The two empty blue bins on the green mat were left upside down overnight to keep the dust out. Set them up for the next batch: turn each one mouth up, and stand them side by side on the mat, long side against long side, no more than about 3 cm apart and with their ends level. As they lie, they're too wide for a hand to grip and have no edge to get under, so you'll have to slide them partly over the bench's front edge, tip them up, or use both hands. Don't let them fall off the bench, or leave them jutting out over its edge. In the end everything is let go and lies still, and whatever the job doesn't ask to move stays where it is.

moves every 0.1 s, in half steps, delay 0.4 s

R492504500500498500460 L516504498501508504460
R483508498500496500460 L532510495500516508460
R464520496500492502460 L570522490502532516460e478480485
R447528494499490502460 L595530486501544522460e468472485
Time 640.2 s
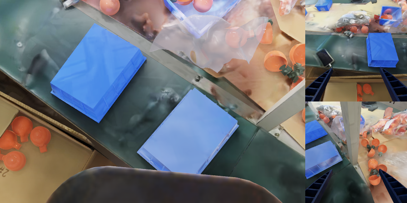C573 R597664268472558577594502533102e583620158 L399666312539557573588502452102e398650207

R428536492499486502460 L613540475498552527460
R418540493499482502460 L618538478501556529460
R412544492499482504472 L623538481502558526473e465476533
R410544493499480504488 L621536482502558526490e457468545
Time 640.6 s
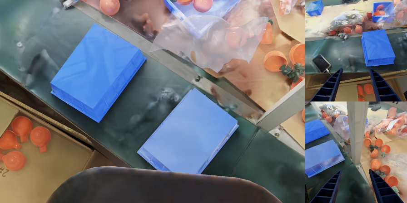C573 R593667268469558575593502537051e582621158 L408668311545559567578510439050e396649207

R410544493499480504500 L618540476503558528500
R412546492499480504500 L617536481503558528500
R414548492499480504500 L613534482503558528500e483478601
R414550494499480504500 L607532485505558530500e489472611
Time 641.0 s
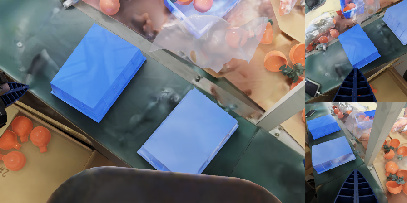C573 R574676266458558569587504549000e578625158 L434678307555570545541524412000e390645214

R419554495499484504500 L603542482504554528500
R421558494499486504500 L607546483502552526500
R426562493499488504500 L615554483502550524500e560504615
R429566494499488504500 L621560484504550524500e577500615
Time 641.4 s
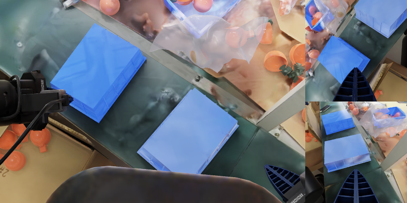C573 R558686264447558562579506561000e576629159 L457685303553581525497531405000e389642231

R439560496499488504500 L611568482502550526500
R448552498499490504500 L607566483502550524500
R467536498499494502500 L578546490502536518500
R477522499 L550530492501524512500e549476552
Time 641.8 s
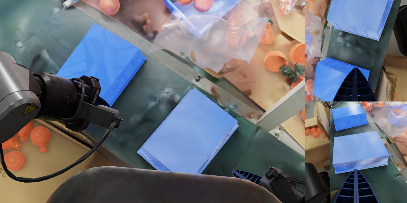C573 R545697263442558557573507568000e573634162 L476695300545589510464529411000e396642249

R492510500 L520514497501512506500e515474536
R496504501 L503504503
L497502503
hold
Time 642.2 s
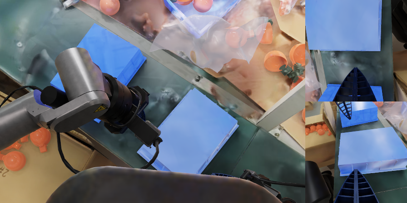C573 R536706262437557553569509572000e570639165 L495707296533594499435522427000e414643264

hold
hold
R499514502 L502514500
R499526504 L504528499
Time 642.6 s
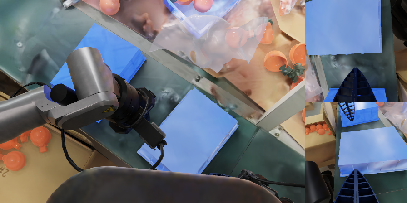C573 R535707262437557553569509572000e570640165 L495707297532595499433522429000e415641267

R496552507500498500500 L507554494498498500500
R495572512 L510576491e518512496
R493574512 L509578488e519512495
R492566510 L506568490
R492550508 L508550492
R493538506 L506542490
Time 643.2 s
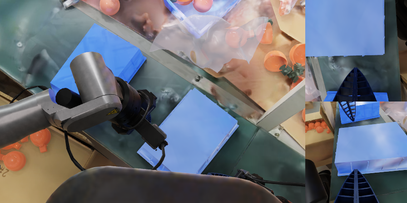C573 R535717263437557552568508573000e569643169 L497717297532595500434522428000e417643266

R497518503e509506512 L505522495
R498506500e512500505 L501508494
hold
hold
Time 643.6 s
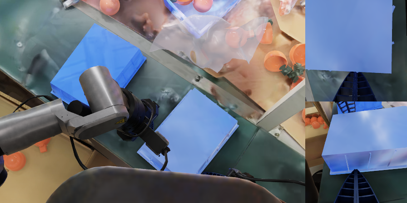C573 R534727265437557552568509573000e567648174 L498727296532595499434522428000e420645265

hold
hold
hold
hold
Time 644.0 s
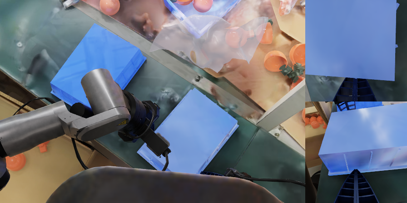C573 R533728265437557552568509573000e568648175 L498728295532595499434521428000e421646265

hold
R499500504 L503502497
R496500507500498500500 L508502492
R494500508 L510502489
R493500506 L508500492
R493500504 L505500497
R493498506 L505500497
R494484508 L507486496
R496468507 L510470498
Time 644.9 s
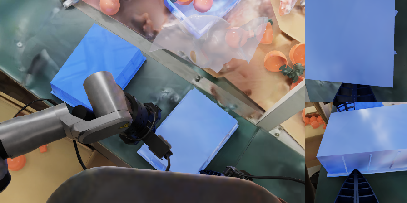C573 R532728266436557552567509573000e568649176 L499729294531595499434521428000e422646264

R497444505506498499500 L515446494500500492500
R496430501507498496500 L518428490499500488500
R494410491511496495500 L513410478498500482500
R493394487513496495500 L513398470499502480500
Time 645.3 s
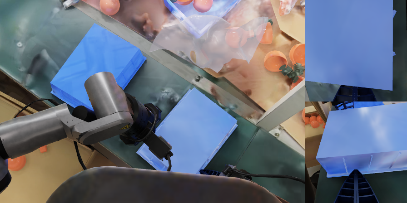C573 R532726267437558551568509573000e569647175 L499727294530595499434520428000e420646265

R494394485515494492500 L515398468499502478500
R497398486517494492500 L517402467498502476500
R499404486515494494500 L517406467499502478500
R501406487513494495500 L519408467499502480500e466472502
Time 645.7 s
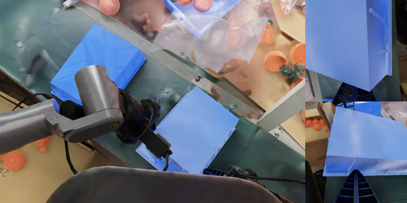C573 R533711265438558553567502575000e570641168 L499711292538592500436526428000e414642265

R504420491509494496500 L522422470498500484500e478472509
R504434493508496498500 L523434476499500486500
R505452497497496505500 L524450480493500496500
R503462497488496511500e544488514 L523460482484500504500
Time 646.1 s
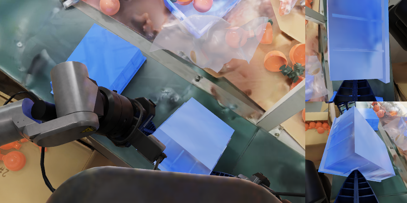C573 R534693262439556556563491577000e572633160 L500694287549587500440533427000e406638264

R505476503483496514500 L524474488478500511500e542462556
R502488501480496519500 L524486488475500514500e547454559
R503496503478496520500 L522494487473502515500
R505498503478496520500 L523496486471502515500
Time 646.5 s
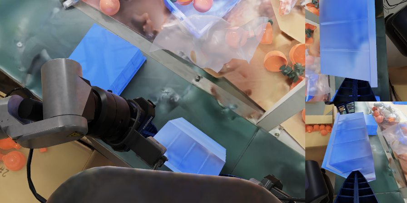C573 R536684260437557553562496578000e577628159 L502685283549587496442529424000e406634268

R505500503477496518500 L524498488471500515500e559466540
R505502503476498518500 L524498488471500515500e558460538
R501504506476498520500 L521502493471500515500
R501510506476498520500 L521506493471500515500
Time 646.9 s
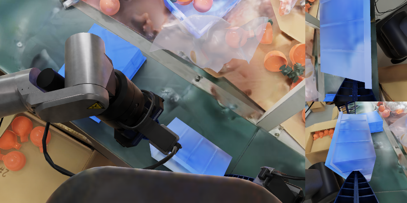C573 R537684259428556542559517579000e586628166 L503685282537591480441506420000e415627277

R502510510481498515500 L522508497478500511500
R500510510488500511500 L522508499483500508500e547474518
R502504518494500508500 L526502506490500502500e539466517
R506500523497500507500e520500532 L531498517496500499500
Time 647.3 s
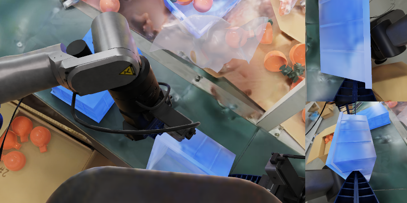C573 R539686259422554532556536575000e592630174 L504686281527589463442484420000e425623282

R509498529499500504500e522496534 L533496519
R505498519 L529496508495500497500
R505498521502500501500 L527496510499500496500e523472509
R507498523506500501500 L530498513503500493500e519466510
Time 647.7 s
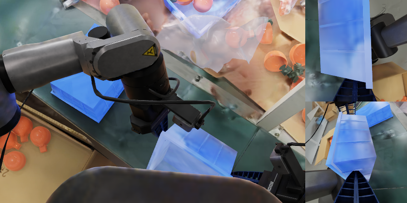C573 R541688261419552527553546571000e595632180 L506689283520587455444473422000e434619285

R509498529508498498500 L531500519506500492500
R506496525506500499500e510498518 L528498516504500493500
R508498525509500496500 L530498515508502490500
R508500525513500495500 L531500517511502487500
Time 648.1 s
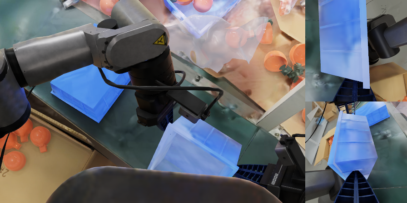C573 R545689265419552527553546571000e598632185 L509690287521587455444473422000e440617286

R508502527515498492500 L530500515513500487500e497482505
R508500525513500495500 L527500512510500489500e495480505
R506498523512500497500 L523500511508502492500
R505502521510500498500 L525500509508502490500
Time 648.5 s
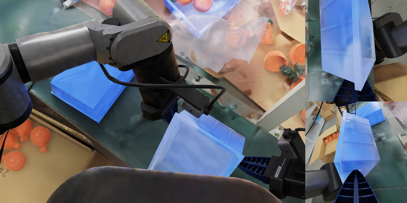C573 R547690269421554530555539574000e599632187 L512691292525589461443481420000e441614287

R503502522509500496500 L524500507506500490500
R501500520508502498500 L521502503504500493500
R498498517508500498500 L521502503504500493500
R499500515508500498500 L523500501504502493500
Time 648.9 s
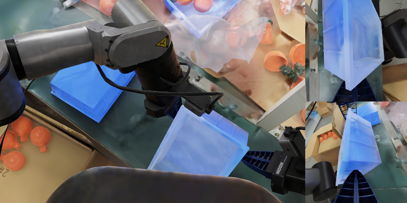C573 R550692273423555533556532577000e599633188 L515692296529590468442490419000e440613287

R497500515506500501500 L522500499503502493500
R497498513506500501500 L520500499503502493500
R497496513 L520500499503500493500
R494496510 L519498495
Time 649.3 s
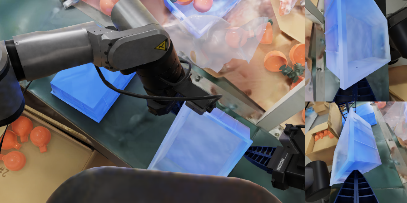C573 R552693276425557535557526578000e599633189 L517694298532590471442495419000e440613287

R494496510504500501500 L517496494
R494496508 L517498494501502496500
R494498510504500501500 L519498495
R494498510 L519498495
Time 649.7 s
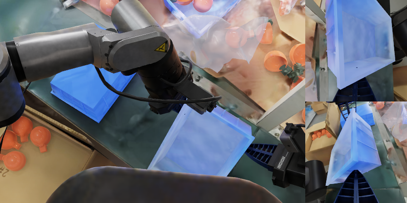C573 R553694277426557537557524578000e599634189 L518694300533591474442498418000e440614287

R494498510504500501500 L519498495501502494500
R494498510 L519498495501502494500
R494498510504500501500 L519498495
R492496510 L519498495501500496500
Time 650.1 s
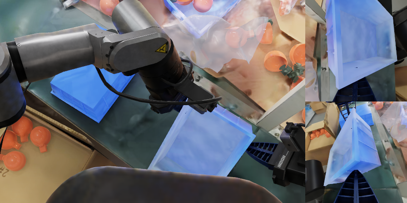C573 R554695278427557538558522579000e598634190 L519695301534591475442499419000e440614287

R492496510 L519498495
R494498510504500501500 L519498493501502494500
R494498510 L521498493501502494500
R492496508 L519496493
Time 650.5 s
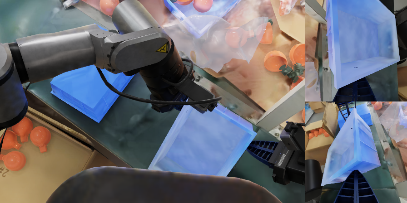C573 R554695279427557538558521579000e598635190 L519696302534591476442501419000e441614287

R491494506 L517494492
R489492507 L516494490
R489492505 L516494490
R489492505 L516494490
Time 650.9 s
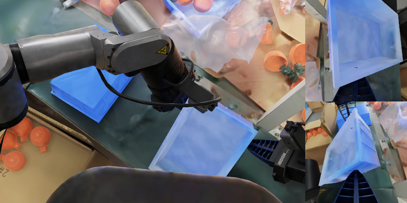C573 R555696280428557539558519579000e598635191 L520697303535591478442503419000e441615287

R489492505 L516494490
R489492505 L516494490
R489492505 L516494490
R489492505 L516494490
R489492505 L516494490
R489492505 L516494490
R489492505 L516494490
R489492505 L516494490
R497502515504498501500 L525504500501500494500
R504512526506498499500 L531512509504500491500
R509528531510500498500 L537528516513502487500
R508536533513500495500 L537538518519502483500
R501554522515500494500 L528556506520502481500
R493566514515500494500 L519568493522502480500
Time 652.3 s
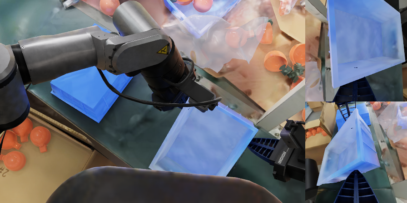C573 R556697282428558539558518580000e598636192 L521698304536591479442504419000e441616286

R487570505513500495500 L510574483522502480500
R487566505515500494500 L508570482520502481500
R489556505513500495500 L508560482517502484500e478556468
R488550503510502498500 L508554484513502487500e486554468
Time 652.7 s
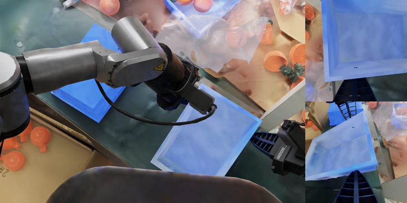C573 R560709286432558545559505581000e594641195 L525709310547588495444526422000e439623284

R492536502 L511538487506500490500
R490526502 L510528489503500493500
R498520499 L503518497
R501514496 L496516499
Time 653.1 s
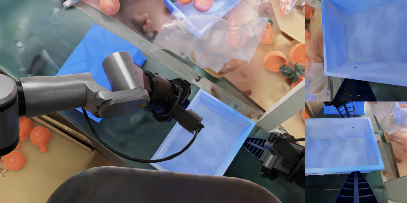C573 R560721287435558550558495581000e588646196 L525721309555583506446541427000e434631280

R504508493 L491508506
R509502494 L490504509
R505500497 L494500508
L497498507
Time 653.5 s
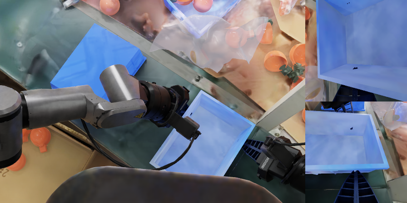C573 R559726286435557551559494581000e586649198 L525727308558581508447545428000e434636276

L501498506
L501498506
L501496506
L503496503
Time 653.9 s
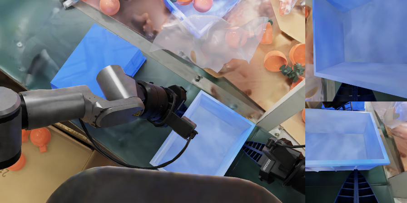C573 R560727286435556551559494581000e586649198 L524728309558581508447545428000e434636276

L503496503
L503496503
L503496503
L503496503
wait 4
R509488494 L494488501
R518476488 L486476501
R541448472 L468448503
R556426460 L457424502
R564412450 L445408511
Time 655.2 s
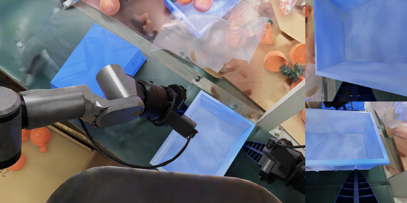C573 R561726285435556551559494581000e587647197 L524727309559581508448545428000e431635277

R563404446 L435404513
R492432473495500495500 L416432534504496507500
R422464500490500494500 L403464552510492514500e442470489
R368480517491498498500 L398488563510490516500e451484483
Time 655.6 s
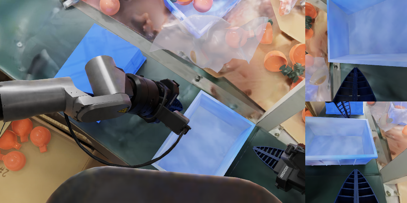C573 R570713278435556552559495580000e591642189 L516713309559581508448545428000e421628279

R368492523491498498500 L400498563510488514500
R364494526492498500500 L394502566508488515500
R365492528492498500500 L392502565508488517500
R361490531492498502500 L393500568510488516500
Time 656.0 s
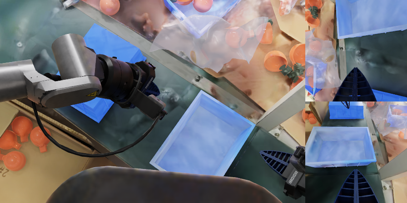C573 R561704277438561550561498579000e593636183 L498703319552584514447545428000e409619278

R360490535494498501500e451564553 L397500568512490516500
R364492540487496497500e438572578 L395500568510488516500e480498486
R362492543478496495500 L395500568510488516500e485502489
R367492554475494491500 L394504566510486516500
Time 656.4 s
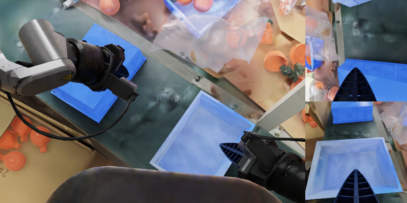C573 R536704282440566545562503578000e589642189 L477703332541588524448544427000e402616276

R369498554471494488500 L392508565510488518500
R379498555470494487500 L403516560505492511500
R385498554470492487500e427482669 L411522556501496504500
R417500542479494491500e459470629 L440522541
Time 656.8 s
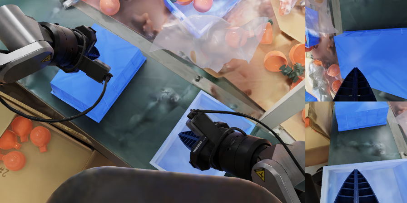C573 R514705288443574535562511577000e579652204 L459703344531590532448544427000e399614275

R452500530490494492500 L460520524
R480502511495498495500 L485512508
R491498504 L494506501
Re508496506 L500504498
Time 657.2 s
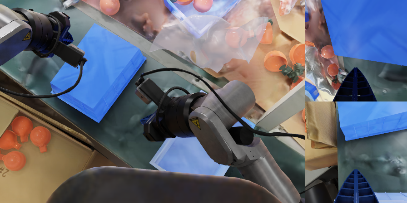C573 R492706297449584516562523575000e564655233 L441706356524590537448544427000e400615275

Re509496504 L500504498
L498504499
L498504499
hold
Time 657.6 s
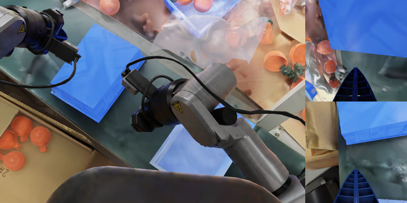C573 R487706300451586512561525575000e561652242 L438707358524590537449544426000e402617275

hold
hold
hold
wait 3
L502518500
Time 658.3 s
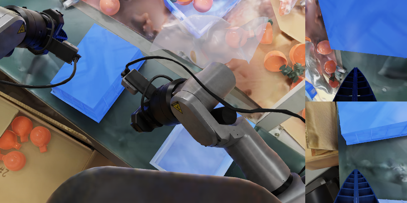C573 R487706300451586512561524575000e561652243 L438708358524590537449544426000e402617275

L503536497
L508568492497500497500
L510590491497502497500
L524574482497502497500
L539542472497502495500
L547514466494508493500
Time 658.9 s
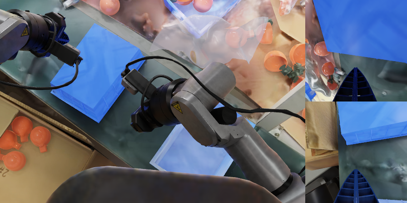C573 R487706300451586512561524575000e561652243 L439715358525590536449544426000e405621275

L551508457489512490500
L556504452487514489500
L559504453489514488500
L554502458491512488500
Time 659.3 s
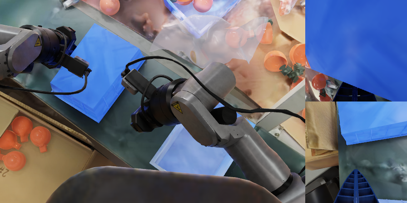C573 R487706300451586512561524575000e561652243 L445724354529590534448544427000e410628275

L545502463491510490500
L524502478495506495500
L514502489
L507502494
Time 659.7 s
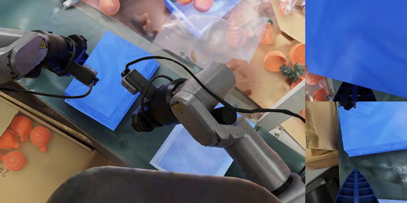C573 R487706300451586512561524575000e561652243 L455725346538589525445543428000e410629274

L505502495
L505502495
L505502495
L505502495
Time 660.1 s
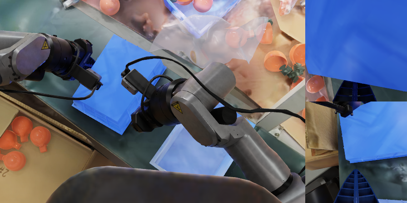C573 R487706300451586512561524575000e561652243 L457725344541589522445543429000e410630274

L505502495
R501514506500498500500 L493502497
R503526512500496500500 L482502502
R507552523500490500500e510482526 L471508482498494500500
R507570531500486502500e504476536 L467510465500490500500
R518580531501492496500 L465514447500494502500
R507572521499496496500 L465514447499494502500
R490552509 L471510457498494500500
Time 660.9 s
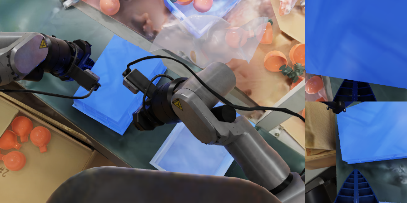C573 R487710302450586511559525577000e561651244 L456725343541589522445543428000e409630273

R491540504 L476510469
R491522498 L486506485
R495508497e503496505 L493502496
R496498499e507496504 L496498501
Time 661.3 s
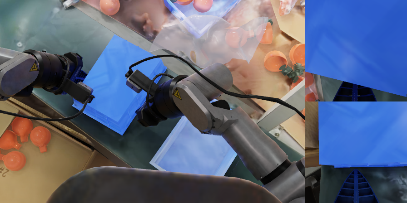C573 R489725307450586508555524580000e559649249 L450728333540589523450542424000e399628267

R502500501 L494498501
L494500501
L494500501
L496500501
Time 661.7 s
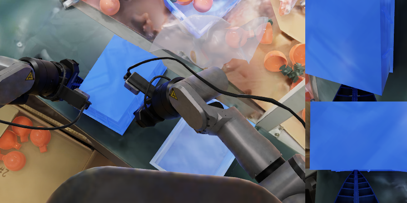C573 R488728307450586508554524580000e557648250 L449728330540589523451542424000e397628266

L496500501
L496500501
L494500501
L494500501
L496500501
L497498503
L497498503
L497500503
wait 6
R498500500 L500496502502498501500
R493500504 L504496501502496501500
R491500504 L506496499
R491500506 L505498497
R495500503 L504498499
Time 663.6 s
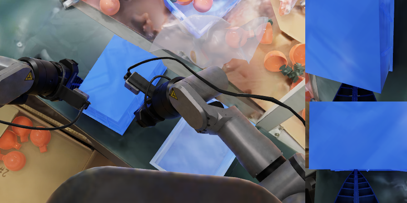C573 R488728307450586508554524580000e557648251 L448729331539589524451542424000e397628266

R493498504 L504498499
R495484503 L506484499
R495470505 L508470500
R497446503508502498500 L514448497503504493500
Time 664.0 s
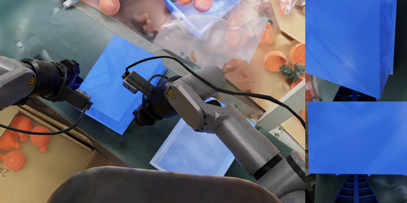C573 R487728308450586508554524580000e556648251 L449728330538589525452542423000e396627266

R500432498513502495500e545490500 L514434490505508488500
R496414482517500492500e549488501 L510414483507508484500
R500404475519500485500 L509404475506510482500
R494400473522500487500 L512402474508512480500
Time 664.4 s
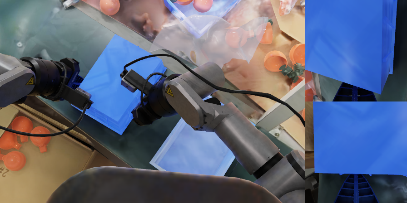C573 R486723309452587509556522580000e558647252 L450723330540588525451543424000e393623265

R496404472522500487500 L514408474507512478500e459476456
R500410473520502487500e518468531 L516414474506512480500e468482458
R498412476518502488500e512458542 L519416475506510482500
R506430482514500489500 L524430478505510486500
